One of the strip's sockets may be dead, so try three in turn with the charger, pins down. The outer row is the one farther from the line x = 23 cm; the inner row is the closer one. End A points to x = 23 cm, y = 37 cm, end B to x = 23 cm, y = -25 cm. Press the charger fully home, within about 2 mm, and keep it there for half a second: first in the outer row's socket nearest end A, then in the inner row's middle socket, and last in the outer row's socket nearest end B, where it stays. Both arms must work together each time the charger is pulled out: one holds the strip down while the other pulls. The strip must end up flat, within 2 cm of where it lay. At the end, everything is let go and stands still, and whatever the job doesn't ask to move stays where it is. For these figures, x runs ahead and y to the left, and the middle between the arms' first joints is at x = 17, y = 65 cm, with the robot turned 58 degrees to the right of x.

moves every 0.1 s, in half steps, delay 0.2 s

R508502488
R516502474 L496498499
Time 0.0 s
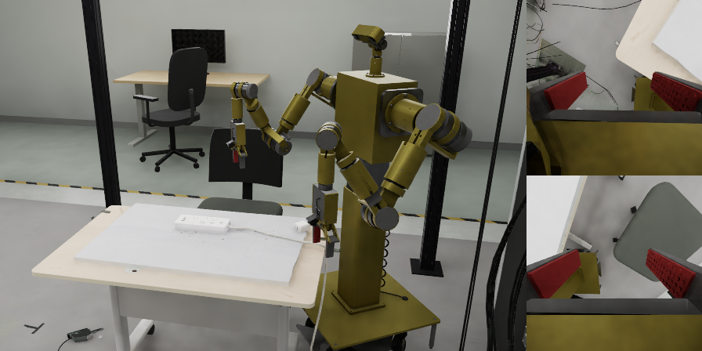C520 R475685782501600499466502594085e513656807 L546683583500600500470500596084e591654586

R534506446500494500500 L496498499
R550508426501492498500e512510462
R565512408501492498500e517510453
R572514400503490499500
R574514395501490498500
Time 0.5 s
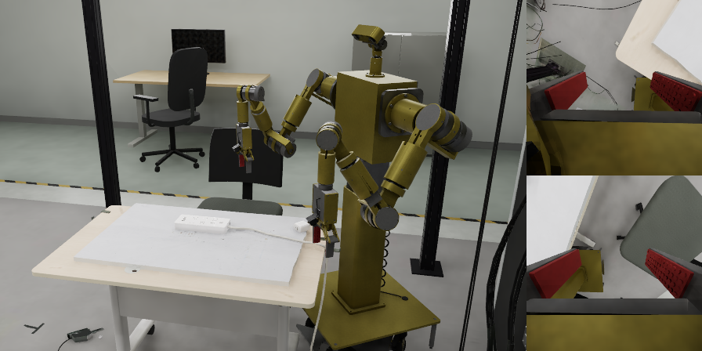C520 R486687768503600500464501593084e516658799 L546683583500600500470500596084e591654586

R575514393500490500500
R575516397501490498500e518500451
R576516395501488498500e509492457
R572516400502490501500
R575516397503490499500
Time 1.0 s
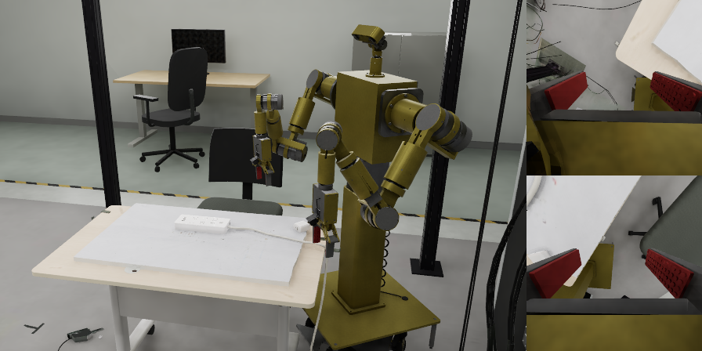C520 R507692741505600502457500590084e523660783 L546683583500600500470500596084e591654586

R578518396501490498500e508480448
R574518399501492498500e500474453
R568520405503490499500
R571522402502490501500
R558520421500492500500
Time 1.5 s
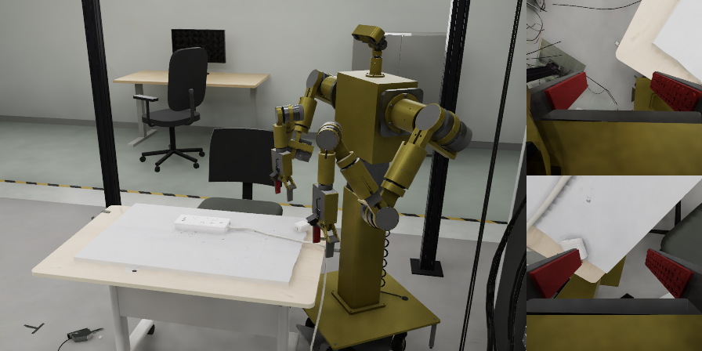C520 R527699714508600504450500587084e527656770 L546683583500600500470500596084e591654586

R546518436500494500500e480462472
R524516462
R508512484501496503500
R503506491
R499500496
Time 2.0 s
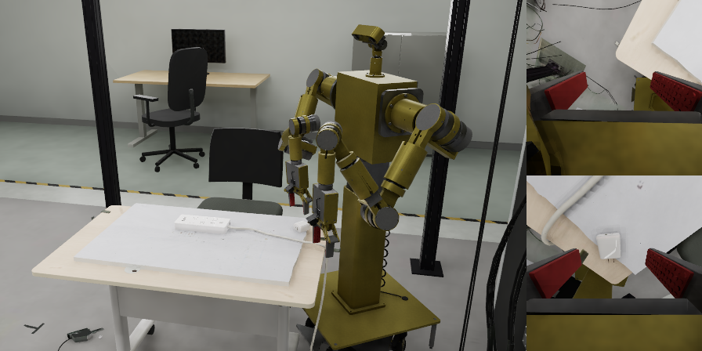C520 R538704700508599506447500585084e527650762 L546683583500600500470500596084e591654586

R499498496
R499498497
R497496497
R497496497
hold
hold
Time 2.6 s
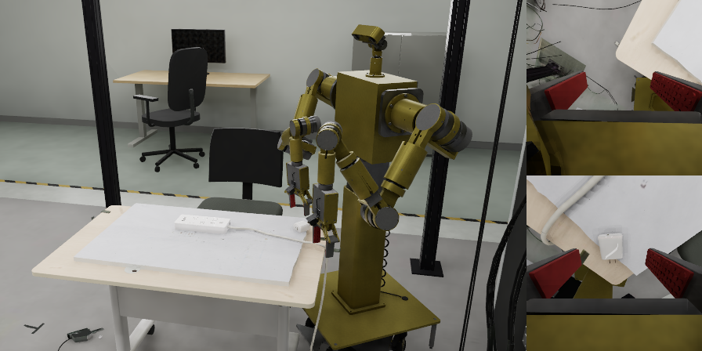C520 R538704699508600506447499584084e527649762 L546683583500600500470500596084e591654586

hold
R501506498
R501512498
R501524496501496496496
R500536494502492494500
R501546496504492495500
R504548499504492495500
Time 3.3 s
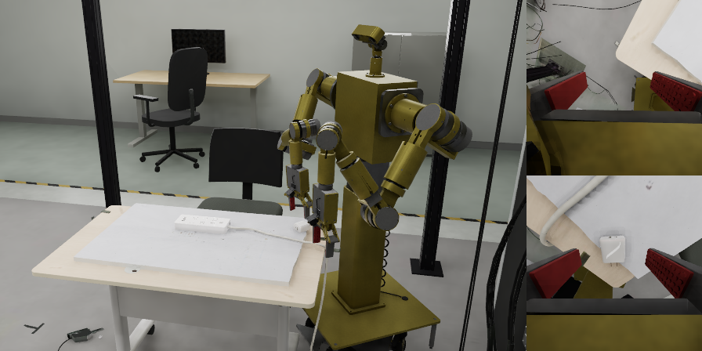C520 R538709698509599506443500582082e527650762 L546683583500600500470500596084e591654586

R504542501
R503534503e522522504
R501522503e525520502
R504514499
R502506501
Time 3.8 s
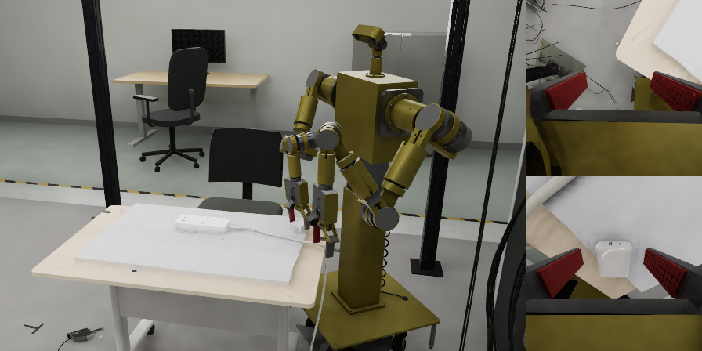C520 R539720698511599508441500580081e529652763 L546683583500600500470500596084e591654586

hold
hold
hold
R500500500500500500460
R500500500500500500460
R500500500500500500460
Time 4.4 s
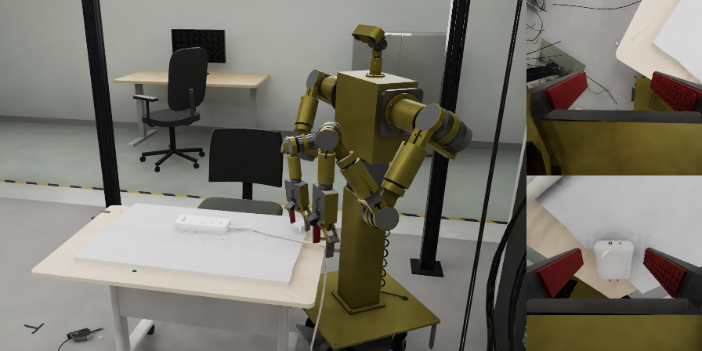C520 R539720698511599509441500580071e530653763 L546683583500600500470500596084e591654586

R500500500500500500477
R500500500500500500482
R500500500500500500482
R500500500500500500482
hold
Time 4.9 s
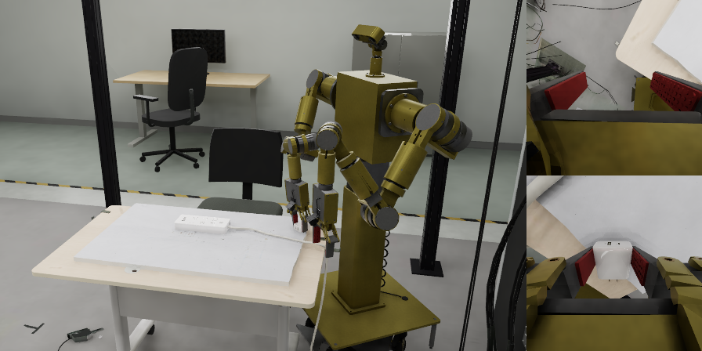C520 R539720698511599509441500580047e529652763 L546683583500600500471500596084e590655587

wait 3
R498486499 L492500512501502503500
R496470501 L484502526500504506500
R471448503493498502490 L468504554500508513500
R449430505489494502490 L451504576502512518500
R427436508472488507490 L440506595503516522486e499516527
R411446506455482512490 L434508608502518524486e503518529
R413462511452482515490 L433510610499520525477
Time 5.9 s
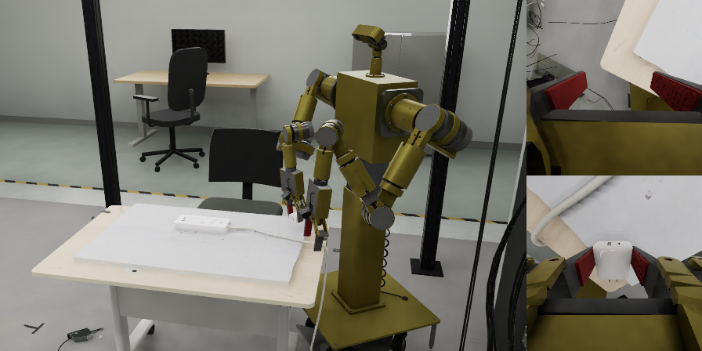C520 R530706699509600497436508576047e525653770 L535684599486599501479496598081e590658595

R416474515453482517490e492552623 L433508610501518526489
R424482515455482518490e516556621 L433510616504518525483
R429488515455484518490 L433512614502518524489e513518522
R429492515457484521490 L433514610502518524481e516514504
R428494517458486523490 L433514603500518523490
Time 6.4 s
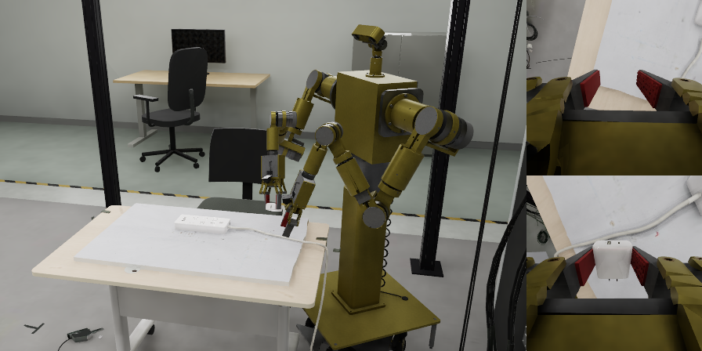C520 R508698700498588453420527554047e520661803 L515685630462592507498491600044e591664610

R429498519459488526490 L433516603499518525481
R430502517461488526490 L432518607501518526489
R424510528464488530490 L433522603500518523481
R424504517459492530490 L429522602500518523490e506506513
R419510518462496529490 L430526600502518524485
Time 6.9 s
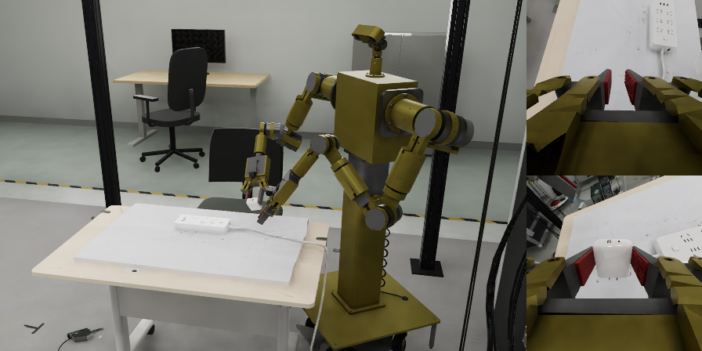C520 R488694701488558419407522530047e520657840 L495689658442580516517492598016e594668613

R412512520463494533490e456426546 L429528598502518524493
R401522520467496533490 L430534589500516523500
R398518512466498530490 L428538589500516523500
R410522502481500517490 L440540568500514519500
R424524492e478510448 L450540546499510515500
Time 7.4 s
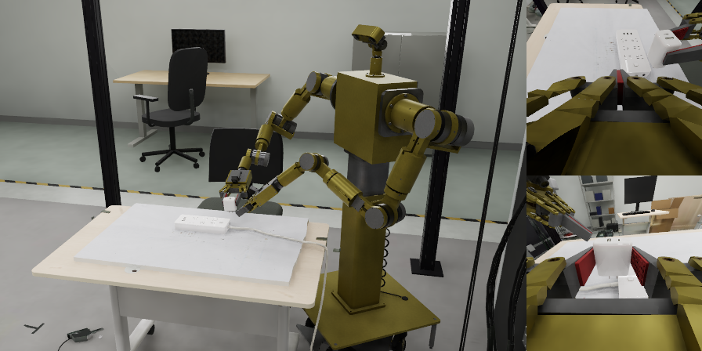C520 R463695704480518404402503521047e514646850 L474697685428564528534497594000e595669618

R453516488e495518462 L468530525499506508500e501502520
R479514488 L483520511501504504500e503502514
R492508493 L492510506
L498504499
hold
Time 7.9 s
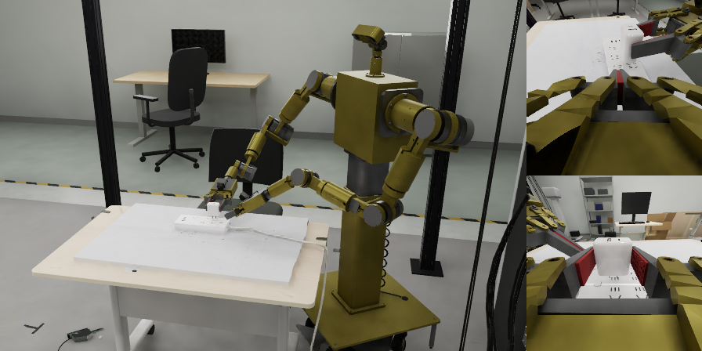C520 R452700702479516404402502522047e511648841 L466704692425558533540500592000e594669622

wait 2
R501500498 L497504503
R501502496 L494506504
R500506494e515520493 L491512507
R499508491e517526487 L488518509
R498508493 L486522510
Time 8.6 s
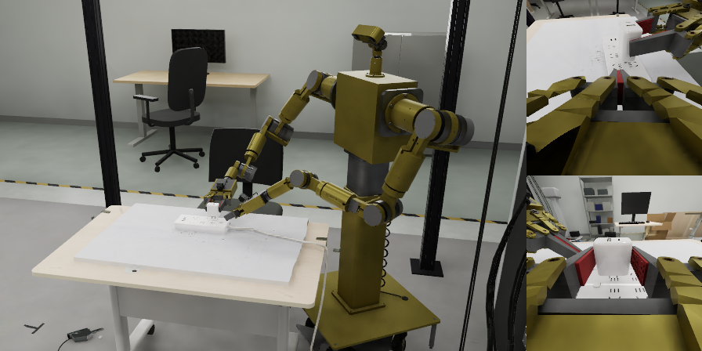C520 R452700701480516403402501521047e511649840 L465706693425558533540500592000e594668623

R498504495 L483524511500502500500
L488522509
Re516516497 L492520504
Re520520497 L497514503
L498510499
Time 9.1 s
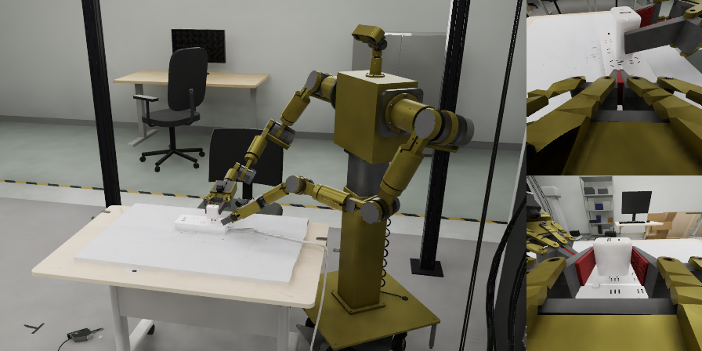C520 R452701699480516403402501521047e513653838 L461711696425557534541500591000e593667626

L500504500
hold
hold
hold
hold
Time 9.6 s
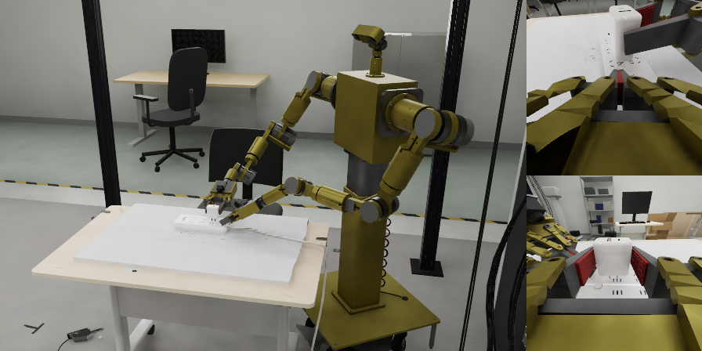C520 R452701699479516403402501521047e515654837 L461711696425557534541501591000e592667626

hold
hold
hold
R497502501
R496506501
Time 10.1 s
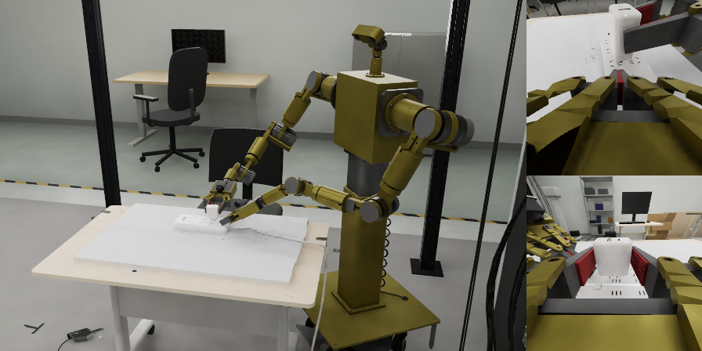C520 R452702700479516404402501521047e515655837 L461711696425557534541501591000e592667626

R494506500
R494506500e510514489
R496506499e514516490
R496506499
R500506500
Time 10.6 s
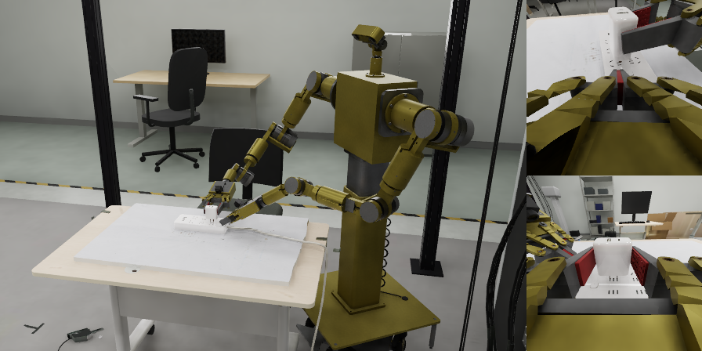C520 R450703700479516404402501521047e516656836 L461711696425557534541501591000e592667626

R500508500
R500504500
hold
hold
hold
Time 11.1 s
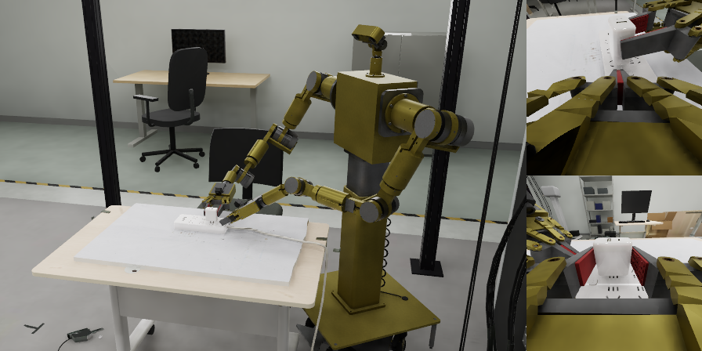C520 R450704699479516404402502521047e517657834 L461711696425557534541501591000e592667626

R500506500 L500502500
R500510500 L500504500
R500512500 L500506500
R500514500 L498508499
R500514500 L500508500
R500512500 L500508500
R500508500e511510493 L500504500e497498490
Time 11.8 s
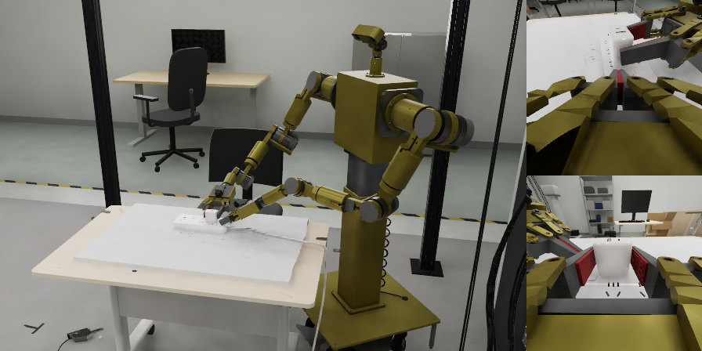C520 R450707700479516404402501521047e517658833 L460711696424556534541501591000e592667626

R502504501e512510496 Le496498488
L501504498
L501504498
L503504499
L503504499
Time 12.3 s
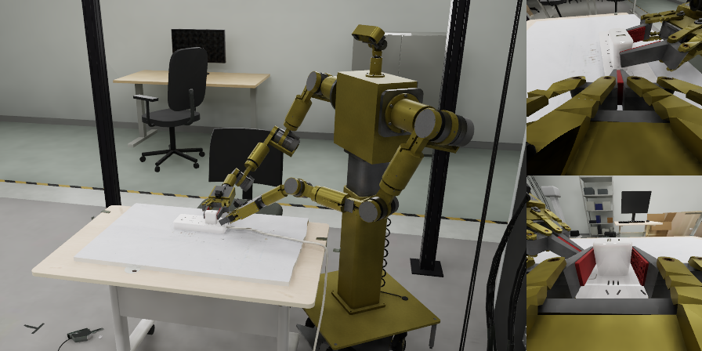C520 R450707700479515403402501521047e518659833 L460711696424556534541500591000e591667626

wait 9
R500494500
R500486500
R499470502
R497454503
R481460517501502503490
R466470530501504504490
R466490530
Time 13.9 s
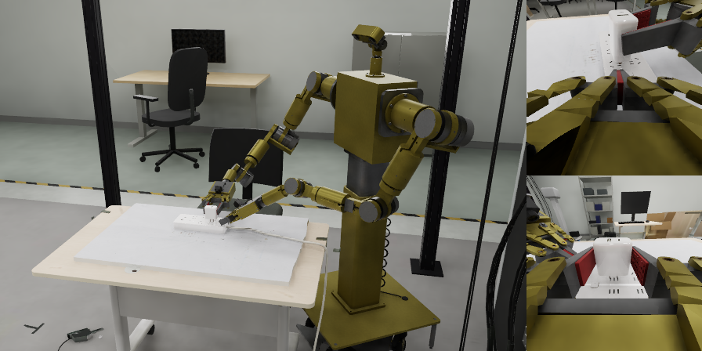C520 R449701701479516404402502522047e517657836 L460711696424556534541500591000e591667625

R472510526
R481512517
R488508509
R494504504
hold
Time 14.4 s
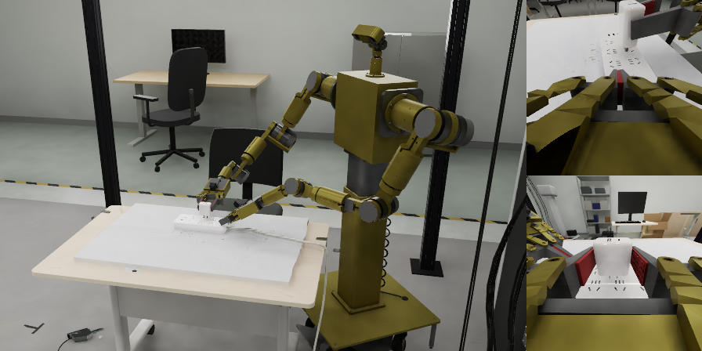C520 R443702707477516404403501523047e516655837 L460711696424556534541500591000e591667625

hold
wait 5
R497502501
R495502502 L501504498
R492504504
R492504504 L501504498
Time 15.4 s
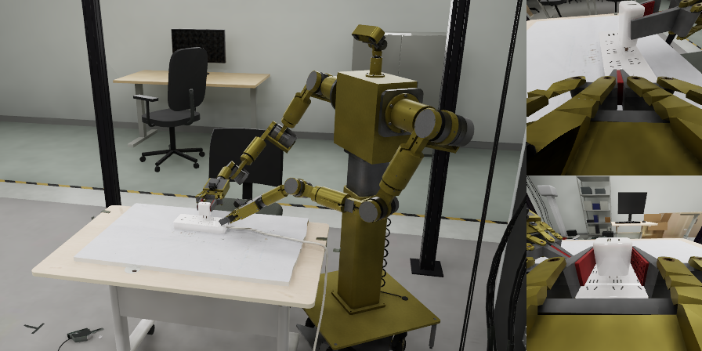C520 R442702708477516404403500523047e515655837 L460711696424556534541500591000e591667625

R495504502
R497504501
R500506500
R500508500
R500504500
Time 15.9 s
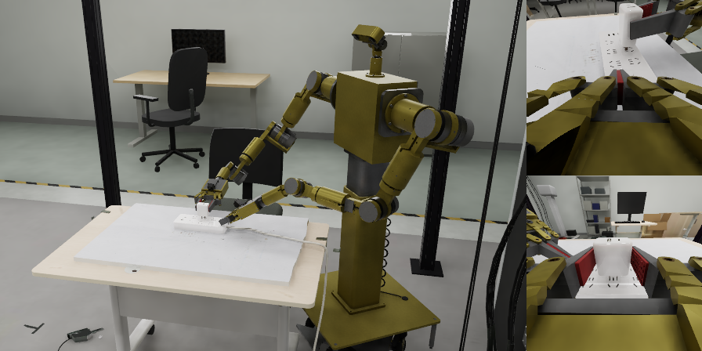C520 R441703708477516404403500523047e515655836 L460711696424556534541500591000e591667625

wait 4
L502504501
hold
hold
R500506500 L501504498
R500512500 L501504498
R500516500
R500518500
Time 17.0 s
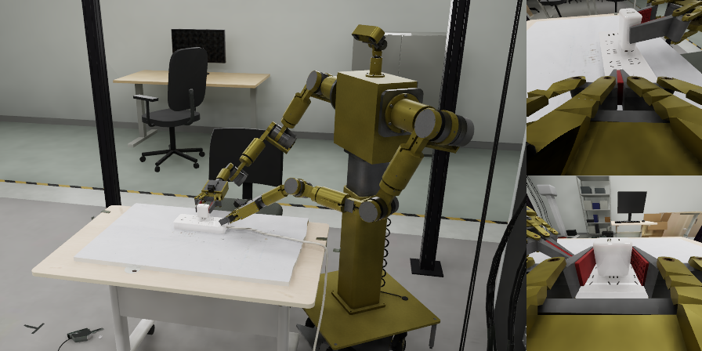C520 R441705708477516404403500523047e515655834 L460711696424556534541500591000e591667625

R500518500
R500516500
R500510500 L503504499
R500508500 L503504499
R500504500
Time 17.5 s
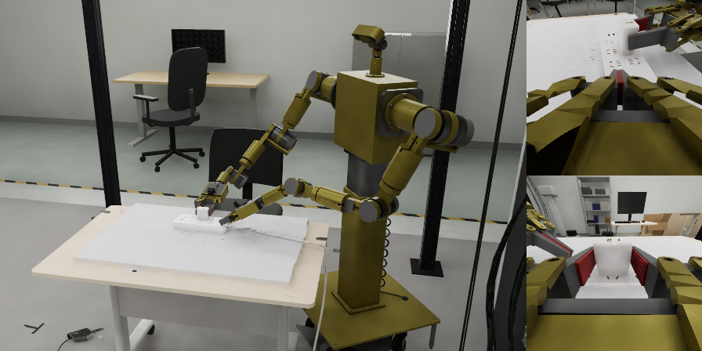C520 R441707708478515404403500523047e515656832 L460711696424556534541500591000e591667625

hold
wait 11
R500494500
R500486500
R500468500
R500454500
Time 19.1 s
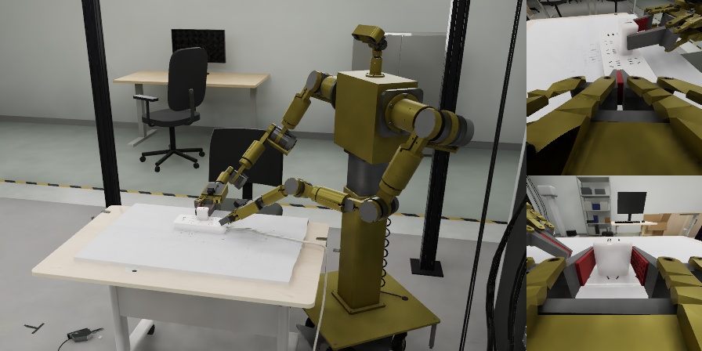C520 R441707708477516404403500523047e514655832 L460711696424556534541500591000e591667625

R479460494
R456468486502502501490
R454488486
R464508487
R476510489
